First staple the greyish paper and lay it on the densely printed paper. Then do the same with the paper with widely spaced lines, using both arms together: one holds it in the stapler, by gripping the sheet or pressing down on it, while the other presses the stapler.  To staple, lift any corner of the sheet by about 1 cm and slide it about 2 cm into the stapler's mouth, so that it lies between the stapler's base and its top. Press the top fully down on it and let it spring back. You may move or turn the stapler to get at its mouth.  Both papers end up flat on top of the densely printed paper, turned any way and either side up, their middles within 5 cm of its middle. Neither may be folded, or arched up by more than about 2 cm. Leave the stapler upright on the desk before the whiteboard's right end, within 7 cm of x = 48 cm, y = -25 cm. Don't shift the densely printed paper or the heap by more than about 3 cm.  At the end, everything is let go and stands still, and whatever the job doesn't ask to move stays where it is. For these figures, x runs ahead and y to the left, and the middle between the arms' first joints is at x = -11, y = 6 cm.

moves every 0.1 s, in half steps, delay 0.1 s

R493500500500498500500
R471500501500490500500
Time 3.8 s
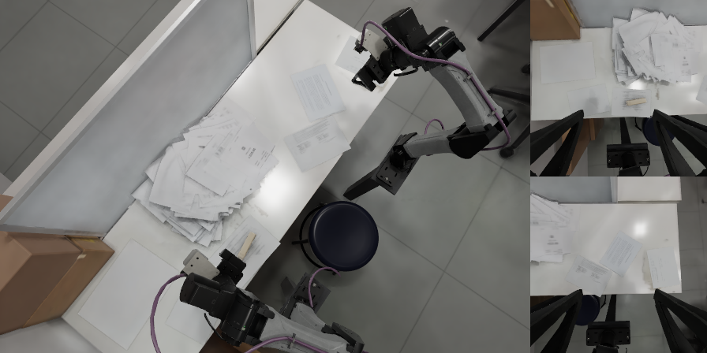C578 R571714378462588529561500579090 L466712238462587532562498579090

R438500501500478500500
R398498497501464503500
R359498487503452507500
R327500467502442508500
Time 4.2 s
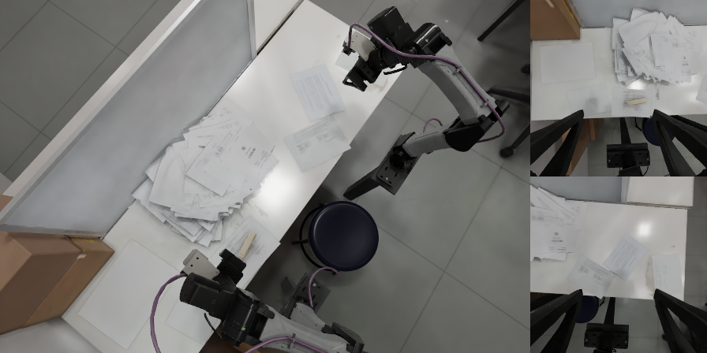C578 R562716378461589523551500586090 L466712238462587532562498579090

R300510443501432510500
R278520413500424512500
R271538375500420512500
R272552336499414513500
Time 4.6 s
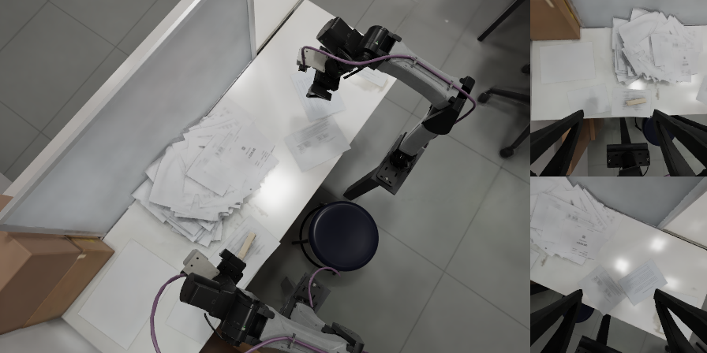C578 R534719370455589510523501597090 L466712238462587532562498579090

R282564297498412515500
R356542353497440512500
R373550333496440514500
R386560298494434513500
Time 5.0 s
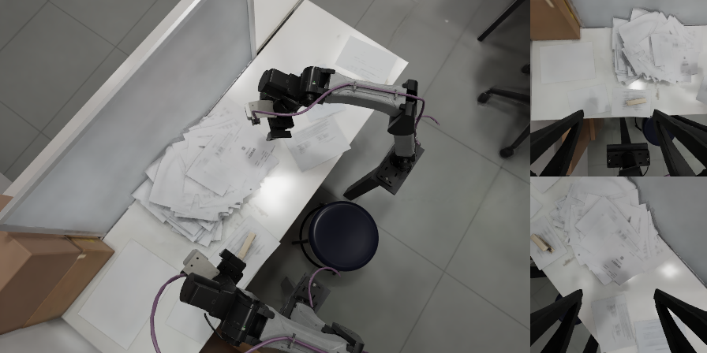C578 R499733339454587486474502597090 L466712238462587532562498579090

R379584242495424516500
R420576289495440508500
R452588286492440505500
R469576297493444507500
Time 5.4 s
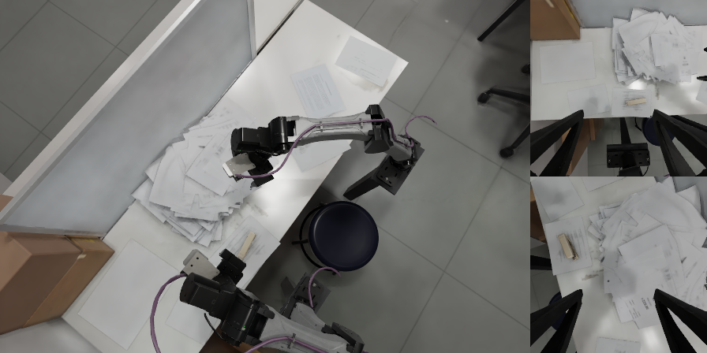C578 R484746306457585470445502583090 L466712238462587532562498579090

R472580277491440514500
R501598262492438509500
R527596281491444504500
R527570340491458504500
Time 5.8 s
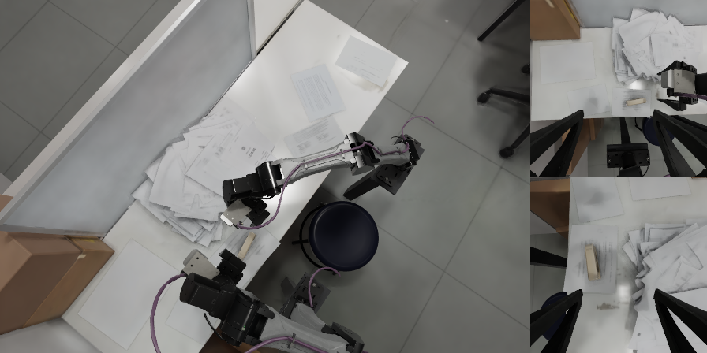C578 R482762270467584456421501561090 L466712238462587532562498579090

R513534404492474505500
R494504461494488506500
R489494488494494506500
R494498494494496501500
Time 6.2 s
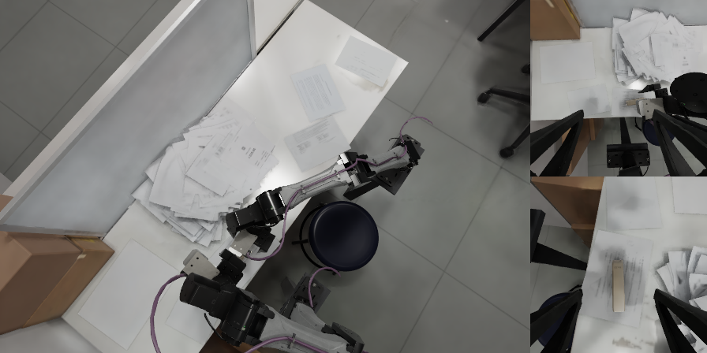C578 R485769253473583451413501549090 L466712238462587532562498579090

R500506496
R502506497
R502506497
R501508498
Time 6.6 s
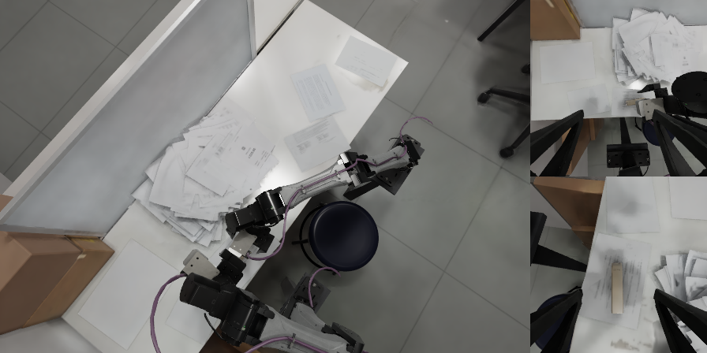C578 R484768253472582450413500549090 L466712238462587532562498579090

R501508498
R502506501
hold
hold
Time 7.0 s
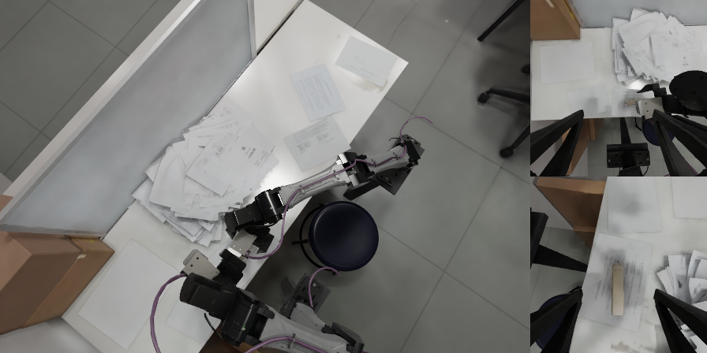C578 R484769252473581448412502548090 L466712238462587532562498579090

hold
R501510498502500501490
R500522496502500501490
R499544490502500501473
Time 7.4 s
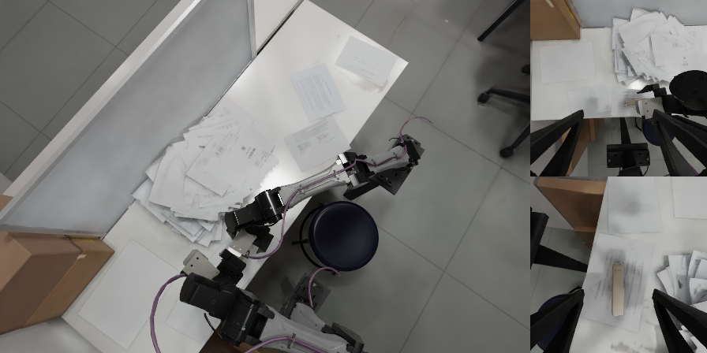C578 R484769252473581448412502548083 L466712238462587532562498579090

R499558487503500499478
R497550489502500501488
R497552493502502501490
R500550493502502501490
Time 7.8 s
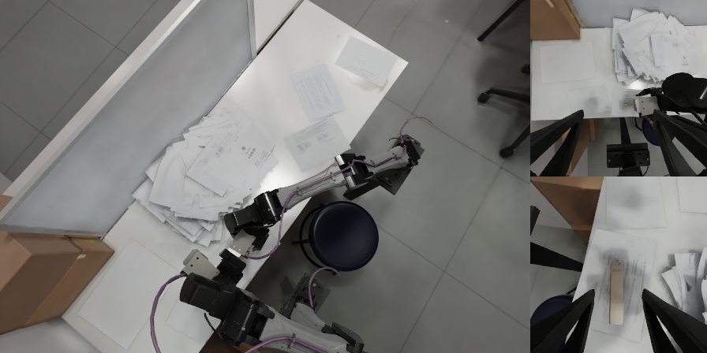C578 R484776252474581448412502548057 L466712238462587532562498579090

R498546492502502501495
R498534492
R500534493502502501494
R503534495503502499494
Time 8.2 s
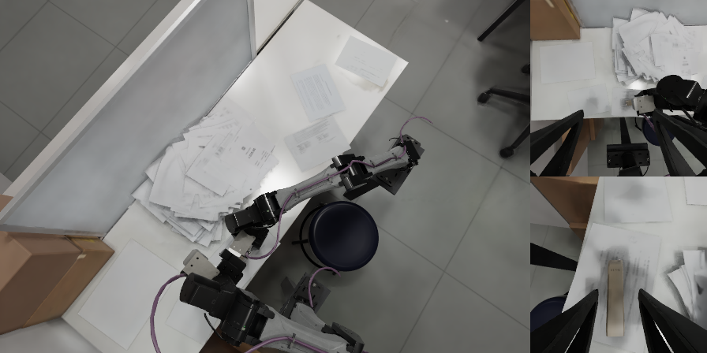C578 R483780252473581448412502548049 L466712238462587532562498579090

R503534495
R505536496
R506534494
R508534495
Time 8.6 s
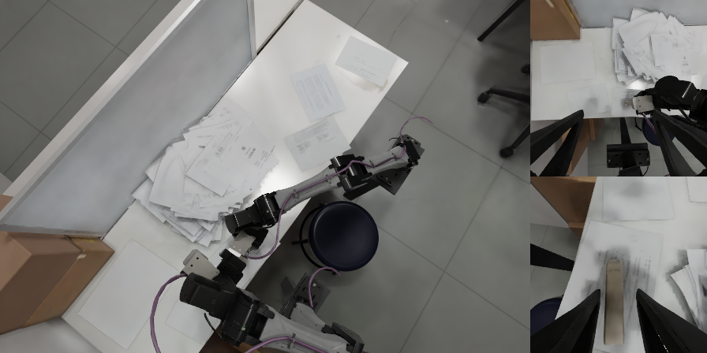C578 R483782252473581448412501548045 L466712238462587532562498579090

R505534496
R507528497
R505524496
R508520495
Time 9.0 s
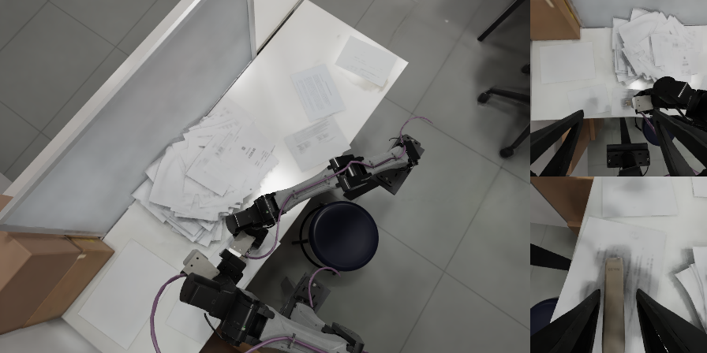C578 R483785252473581448412501548045 L466712238462587532562498579090

R508520495
R507520497
R508518495
R507516497
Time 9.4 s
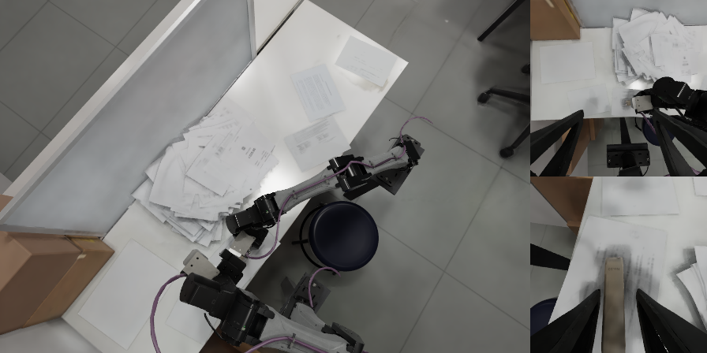C578 R483786252473581448412501548045 L466712238462587532562498579090

R505510496
R503508499503500499468
R499502502502500501468
R498500503500500500483
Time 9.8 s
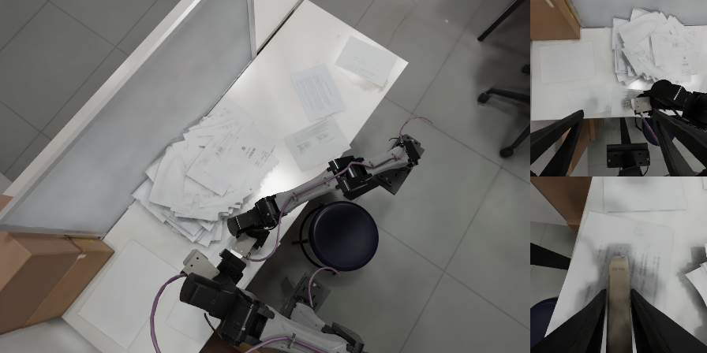C578 R484787251473582449412501548026 L466712238462587532562498579090

R498500503500500500491
R498500503500500500491
R499500502500500500491
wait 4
R499490502500502500490
R499480502
R501460506500508500490
R504438509500512500490
R516436531500520500490
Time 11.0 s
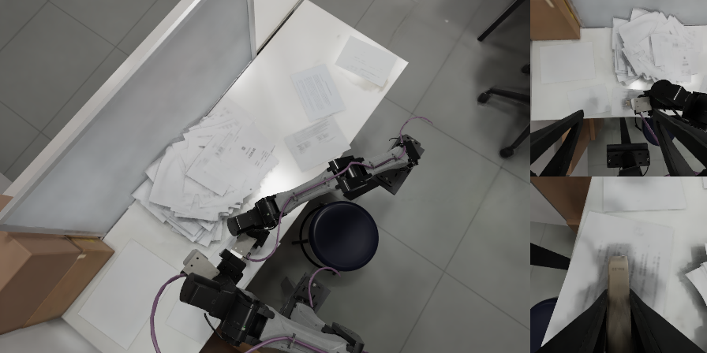C578 R484787251473582449413502549022 L466712238462587532562498579090

R531436552501526503490
R539436569500530504490
R533438572497532508490
R516440576496532514490
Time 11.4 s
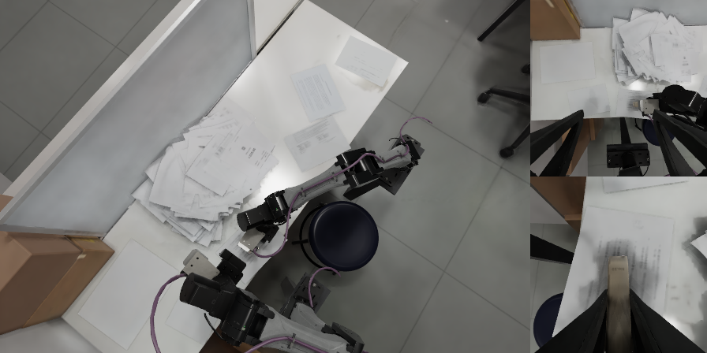C578 R492787257473584454417504556022 L466712238462587532562498579090

R512440576495532516490
R513440577495532516490
R517440574495532516490
R518440573495532516490
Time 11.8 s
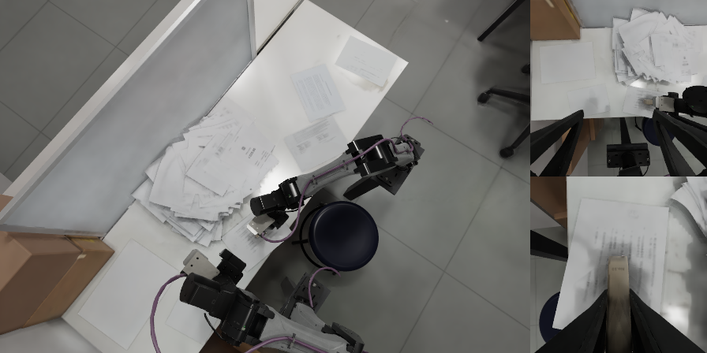C578 R500786271467585460427504568022 L466712238462587532562498579090

R516440572497532517490
R516440572497532517490
R516442572496530518490
R516442572496530518490
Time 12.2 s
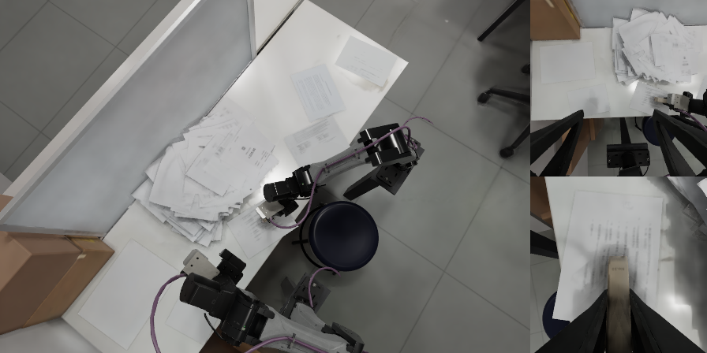C578 R508786283462586466438503579022 L466712238462587532562498579090

R515442571496530518490
R515442571496530518490
R515442571494530520490
R515444571494530520490
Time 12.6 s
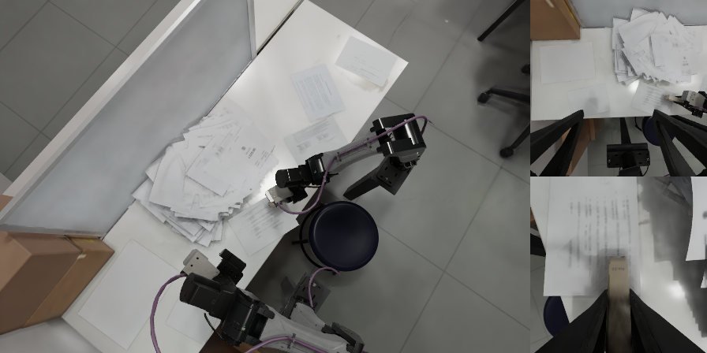C578 R515786295458587473450502587022 L466712238462587532562498579090

R515444571496530521490
R515448571497530519490
R515450571497528519490
R511452573497528519490
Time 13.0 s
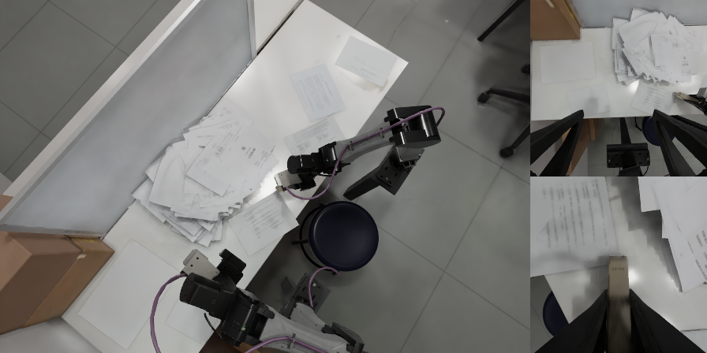C578 R522785307453586480464502593022 L466712238462587532562498579090

R507454575498528518490
R500454575498528518490
R495456575498528518490
R489458574501532517490
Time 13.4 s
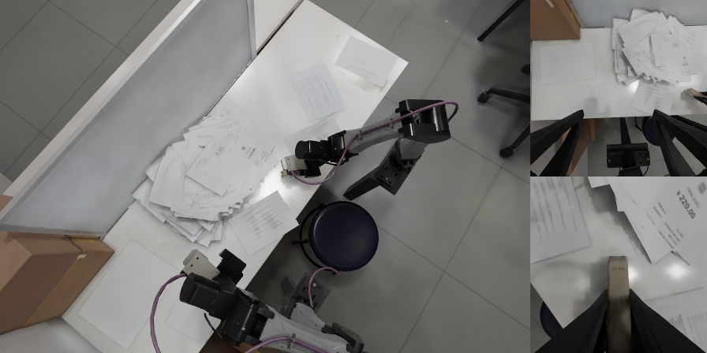C578 R527784319450586488478501598022 L466712238462587532562498579090

R485460576501534517490
R478460576501540517490
R471460581501544517490
R462460583502546515490
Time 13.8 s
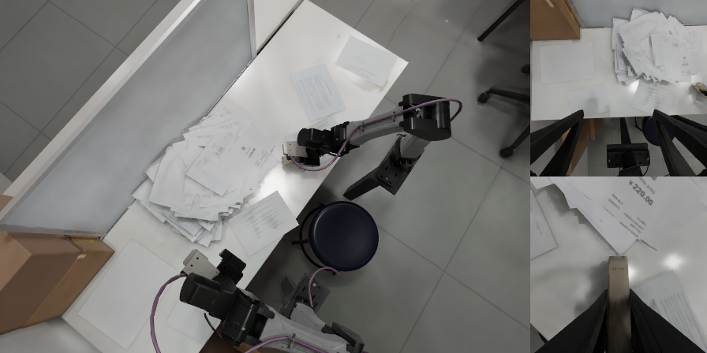C578 R527784330448586497495501600022 L466712238462587532562498579090

R454460585502546515490
R441462586502548515490
R440466588503548514490
R443470587504548512490
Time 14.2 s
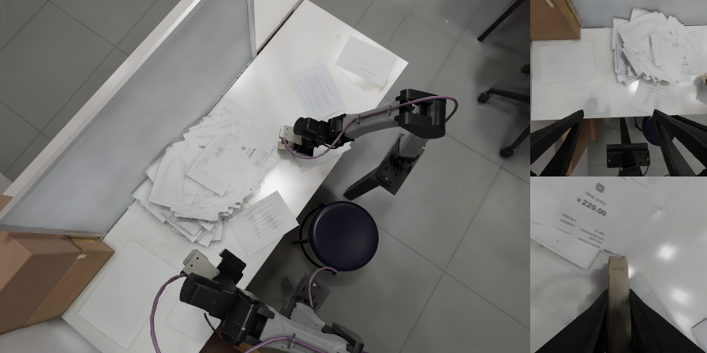C578 R522783342447584509518500598022 L466712238462587532562498579090

R446470589504550509490
R448470590504550509490
R451470590505550508490
R466470566505538508490
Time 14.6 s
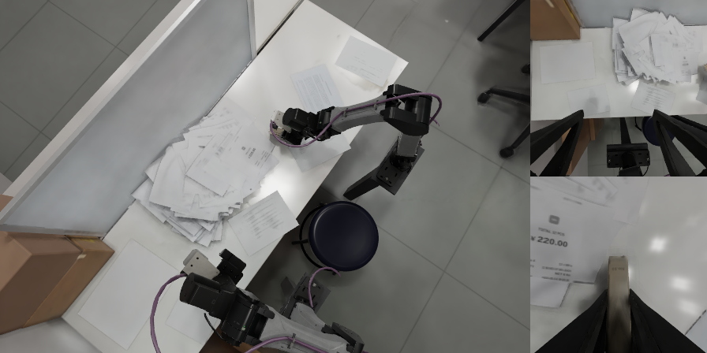C578 R514783355450584522540500592022 L466712238462587532562498579090

R473476558503534507490
R477480552503530507490
R477482547503526507490
R483488534505518508490
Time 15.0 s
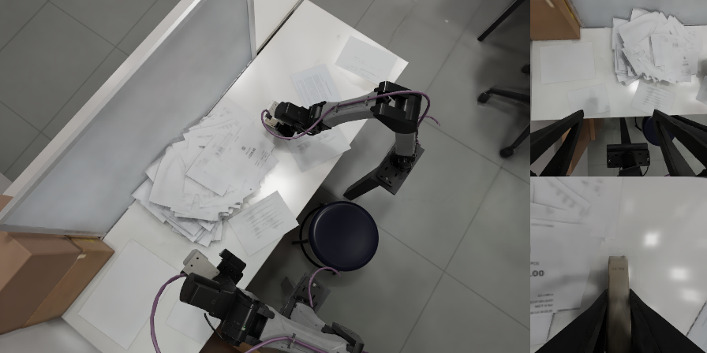C578 R510784362454584529553500585022 L466712238462587532562498579090

R488492523505512508490
R487490518505508508490
R485490517506506509490
R483488515507506511490
